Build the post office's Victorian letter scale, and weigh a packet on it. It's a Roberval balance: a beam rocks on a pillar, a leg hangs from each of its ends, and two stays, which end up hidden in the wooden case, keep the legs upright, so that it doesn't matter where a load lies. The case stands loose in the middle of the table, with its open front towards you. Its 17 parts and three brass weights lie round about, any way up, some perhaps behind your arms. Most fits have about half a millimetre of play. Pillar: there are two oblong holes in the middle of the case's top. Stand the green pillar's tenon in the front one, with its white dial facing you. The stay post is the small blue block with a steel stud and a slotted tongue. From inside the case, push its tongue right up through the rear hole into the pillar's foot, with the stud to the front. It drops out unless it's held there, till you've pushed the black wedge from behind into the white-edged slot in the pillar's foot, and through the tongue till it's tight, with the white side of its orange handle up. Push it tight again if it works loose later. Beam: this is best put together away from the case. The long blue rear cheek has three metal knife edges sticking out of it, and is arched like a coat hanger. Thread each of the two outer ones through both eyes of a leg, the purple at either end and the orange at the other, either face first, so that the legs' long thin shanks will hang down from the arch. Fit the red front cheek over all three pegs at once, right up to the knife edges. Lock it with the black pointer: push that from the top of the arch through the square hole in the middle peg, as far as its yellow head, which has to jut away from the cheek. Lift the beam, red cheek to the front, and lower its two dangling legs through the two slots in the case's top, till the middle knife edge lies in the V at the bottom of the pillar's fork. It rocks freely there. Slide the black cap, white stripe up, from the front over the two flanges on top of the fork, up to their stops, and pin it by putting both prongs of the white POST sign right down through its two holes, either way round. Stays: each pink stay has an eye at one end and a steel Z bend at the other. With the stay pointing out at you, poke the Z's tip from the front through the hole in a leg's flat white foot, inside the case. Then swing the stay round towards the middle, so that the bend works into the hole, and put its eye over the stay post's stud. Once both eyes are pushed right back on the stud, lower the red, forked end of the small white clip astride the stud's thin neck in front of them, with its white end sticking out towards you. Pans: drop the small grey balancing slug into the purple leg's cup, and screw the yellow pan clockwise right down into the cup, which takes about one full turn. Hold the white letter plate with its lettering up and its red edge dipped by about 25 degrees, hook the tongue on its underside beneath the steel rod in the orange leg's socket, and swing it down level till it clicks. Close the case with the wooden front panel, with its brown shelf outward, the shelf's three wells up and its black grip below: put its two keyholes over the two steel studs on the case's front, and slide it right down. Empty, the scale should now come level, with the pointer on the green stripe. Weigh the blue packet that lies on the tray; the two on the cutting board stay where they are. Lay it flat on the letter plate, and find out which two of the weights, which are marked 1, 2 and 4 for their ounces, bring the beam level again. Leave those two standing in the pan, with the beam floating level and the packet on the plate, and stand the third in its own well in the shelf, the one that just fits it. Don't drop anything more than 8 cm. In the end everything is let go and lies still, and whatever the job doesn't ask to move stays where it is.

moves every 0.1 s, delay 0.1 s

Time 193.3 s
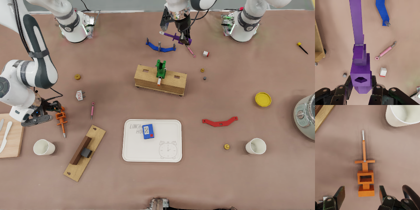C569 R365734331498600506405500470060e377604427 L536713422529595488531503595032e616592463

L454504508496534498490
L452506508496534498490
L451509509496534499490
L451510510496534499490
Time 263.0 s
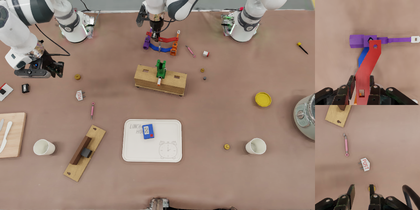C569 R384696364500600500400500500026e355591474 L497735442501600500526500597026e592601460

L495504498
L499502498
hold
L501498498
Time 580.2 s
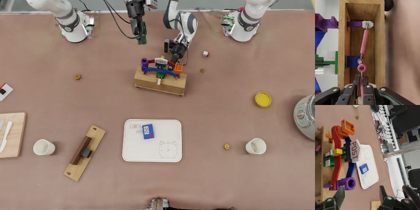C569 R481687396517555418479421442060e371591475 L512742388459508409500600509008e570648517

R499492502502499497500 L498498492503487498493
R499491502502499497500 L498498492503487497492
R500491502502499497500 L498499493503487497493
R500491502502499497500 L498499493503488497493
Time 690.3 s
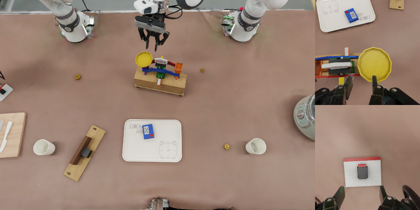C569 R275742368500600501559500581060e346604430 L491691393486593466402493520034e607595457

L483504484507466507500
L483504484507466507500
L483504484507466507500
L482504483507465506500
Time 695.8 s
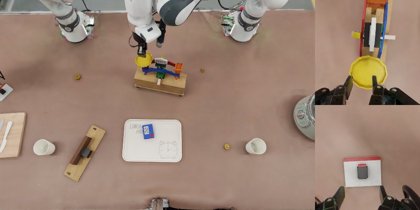C569 R275742368500600501559500581060e346604430 L482693389499600502489502401034e586607449

L498515490497498498500
L498517490497498499500
L498514490497498499500
L498512491497498499500
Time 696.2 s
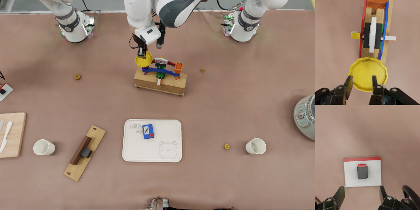C569 R275742368500600501559500581060e346604430 L482695389500600502489502401034e585607449

L498510491497498499500
L498508491497498500500
L498507491497498500500
L498507491497498500500
L499508492497498500500
L499508492497498500500
L499508492497498499500
L499508492497498499500
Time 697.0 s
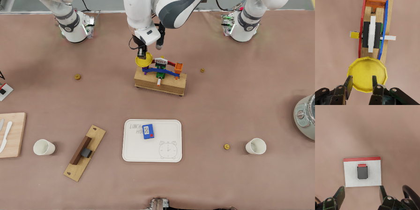C569 R275742368500600501559500581060e346604430 L482696389500600502489502401034e584608449

L499508492497498499500
L499508492497498499500
L499508492497498499500
L499507492497498499500
L500505494
L500502496
L500499498
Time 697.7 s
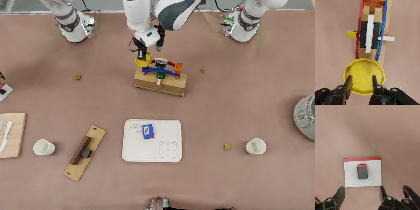C569 R275742368500600501559500581060e346604430 L482698387500600501491501400034e584608449

L500498498
L500498498
L500498498
L500498498
L500498499
hold
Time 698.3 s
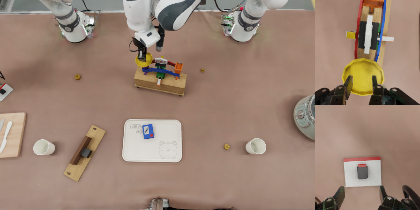C569 R275742368500600501559500581060e346604430 L482698387500600500491500400034e584608449

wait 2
L499504500
L499509501
L499513501
L499517501
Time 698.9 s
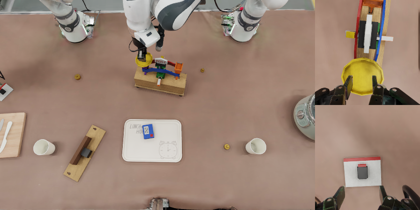C569 R275742368500600501559500581060e346604430 L482698387500600500491500400034e583609449

L500517501
L501516501
L502513502
L502512502
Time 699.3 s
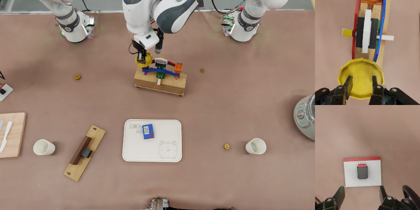C569 R275742368500600501559500581060e346604430 L481702386501600499491499400034e582610448

L502509503501517501500
L502507503501534501500
L502507503502547501500
L504507502502553500500
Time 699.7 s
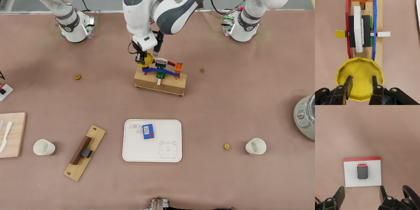C569 R275742368500600501559500581060e346604430 L481703386500600499473499404034e582610448

L505506501502555500500
L505506501501556500500
L505506500501556500500
L505507500501557500500
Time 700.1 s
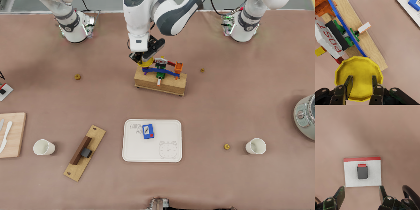C569 R275742368500600501559500581060e346604430 L480704387500600499421499438034e583610446

L506507500501557500500
L506507499501557499500
L506507499501557499500
L506507500501557499500
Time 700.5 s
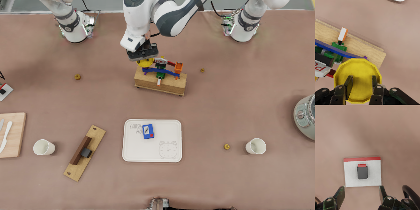C569 R275742368500600501559500581060e346604430 L480704387499600499401499485034e584610445

L505507500501557499500
L505507500501557499500
L505507500501557499500
L505507500501556499500
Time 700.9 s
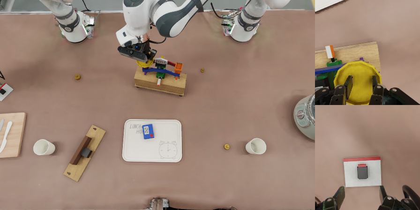C569 R275742368500600501559500581060e346604430 L480704387499600499409500542034e584610443

L505507500501556499500
L505508500501557499500
L504508500502557499500
L504508501502557499500
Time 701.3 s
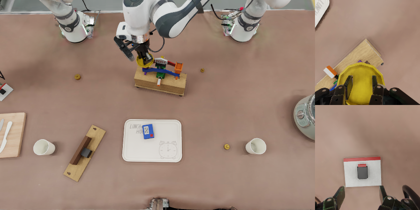C569 R275742368500600501559500581060e346604430 L481704387499600499453501588034e585610441

L504508501502557499500
L504508501501557499500
L503508501501557499500
L503508501501557499500
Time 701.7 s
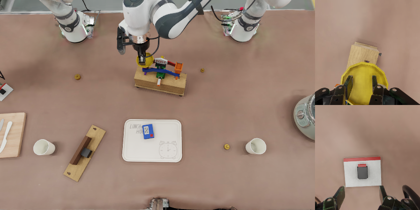C569 R275742368500600501559500581060e346604430 L481704386499600499502501600034e586610440

L503508501502557499500
L503508501502557499500
L504508501502557499500
L504508501501557498500
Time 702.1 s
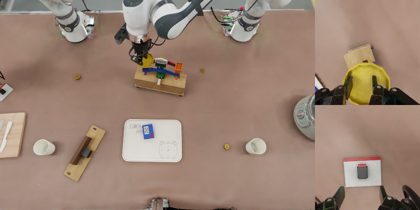C569 R275742368500600501559500581060e346604430 L481704386499600499557502582034e587610438

L504508502501557498500
L504507502501557498500
L504507503502557499500
L504507502502557499500
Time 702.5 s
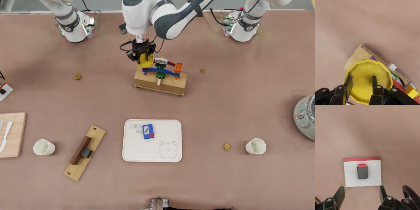C569 R275742368500600501559500581060e346604430 L481705386499600498593501538034e587610437

L505507502502557499500
L505507502502557499500
L504507503502557499500
L504506504501557499500
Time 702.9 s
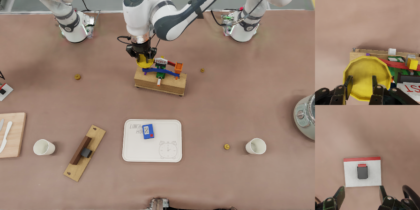C569 R275742368500600501559500581060e346604430 L481705386499600499598501481034e588611435

L504506504501540499500
L504506505502523499500
L504506504502511499500
L504506504502507499500
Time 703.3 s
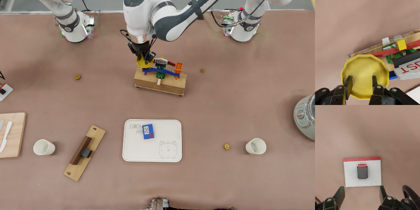C569 R275742368500600501559500581060e346604430 L481705386499600499584500446034e589611433

L504506504502505499500
L504506504502504499500
L504506504502503499500
L504506504502503499500
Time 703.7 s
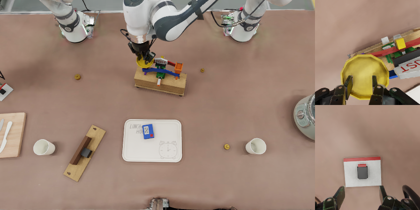C569 R275742368500600501559500581060e346604430 L481705386499600498583500444034e589611433

L504506504502503499500
L504506504502503499500
L504506504502503499500
L504506504502503499500
L504505503
L504505503
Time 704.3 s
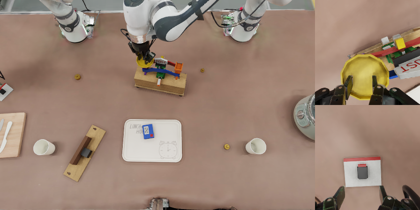C569 R275742368500600501559500581060e346604430 L481705386499600499582500443034e590611433

L504500503
L504494503
L504490503
L504486503
L503487502501479500500
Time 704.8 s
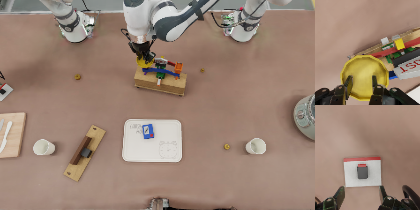C569 R275742368500600501559500581060e346604430 L481705386500600500582500442034e590611433

L501487501501457500500
L500487501500439500500
L499487503500432500500
L498487505501429501500
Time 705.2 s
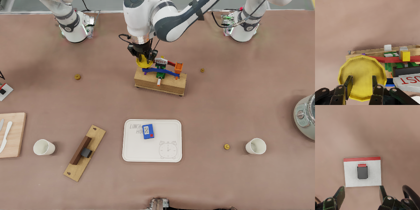C569 R275742368500600501559500581060e346604430 L482705385501600499598499479034e589611433

L498487506501428502500
L499487506501428502500
L499487505501428502500
L498488505502427502500
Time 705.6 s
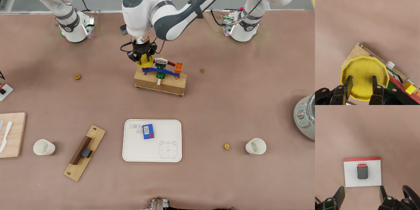C569 R275742368500600501559500581060e346604430 L482705385501600499587500550034e588611435

L498488506502427502500
L497488506502427502500
L497488506501428502500
L497488506501427502500
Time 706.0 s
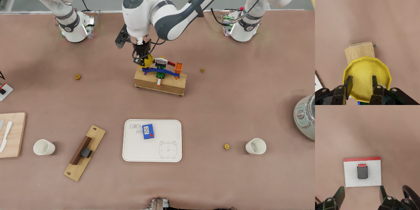C569 R275742368500600501559500581060e346604430 L483705385502600499529501596034e587611438

L497488506501427502500
L497488506501427502500
L497488506501428503500
L497488506501428503500
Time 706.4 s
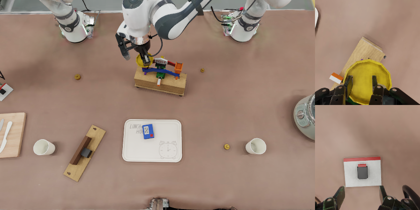C569 R275742368500600501559500581060e346604430 L483705385502600499448502586034e585610440

L497488506501427503500
L497488505501427503500
L497488505501427503500
L497488506501427503500
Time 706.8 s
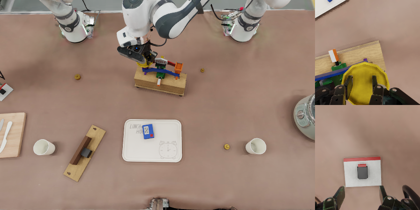C569 R275742368500600501559500581060e346604430 L483705385503600499407503536034e584610442

L497489506501427503500
L497489506501427504500
L498489506501428504500
L498489506501428504500
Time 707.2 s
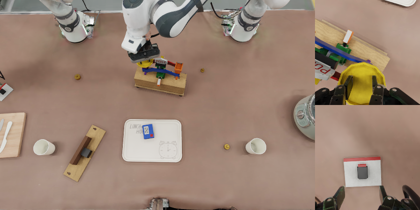C569 R275742368500600501559500581060e346604430 L483704385503600499411502455034e583610445

L497489505501427504500
L497489505500427504500
L496489505500427504500
L496489505500449504500
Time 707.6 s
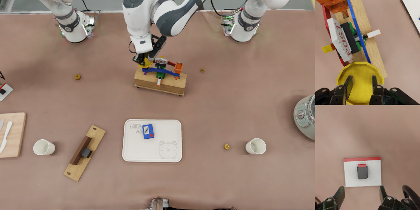C569 R275742368500600501559500581060e346604430 L483704386503600499465500406034e582610447

L495490505501470504500
L495494504502486504500
L495498504502492504500
L495500503501495504500
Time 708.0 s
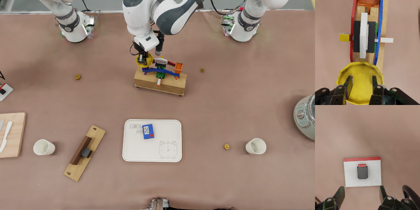C569 R275742368500600501559500581060e346604430 L483704386503600499487499401034e582610448

L494501503501496504500
L494504503501496504500
L494506503501496504500
L495506503501513504500
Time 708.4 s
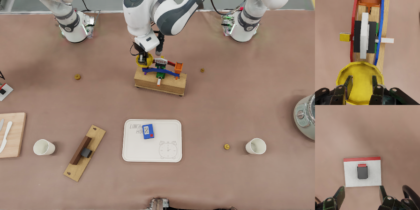C569 R275742368500600501559500581060e346604430 L483704386503600499487500401034e582610448

L495506503501530503500
L496506504502544503500
L497506503502550503500
L498507503502552502500
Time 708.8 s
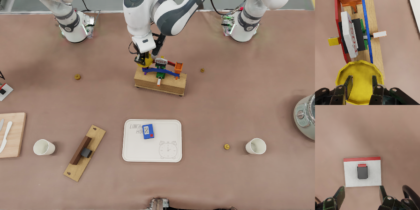C569 R275742368500600501559500581060e346604430 L482705386502600499458500409034e582610447

L499506503501553502500
L499506503500554501500
L500506503500554501500
L501506503500554501500
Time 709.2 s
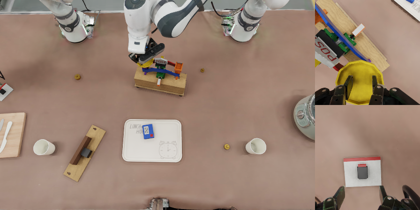C569 R275742368500600501559500581060e346604430 L482705386500600500416500446034e583610446

L501506502500554501500
L502505502500554500500
L502505501500554500500
L502505501500555500500
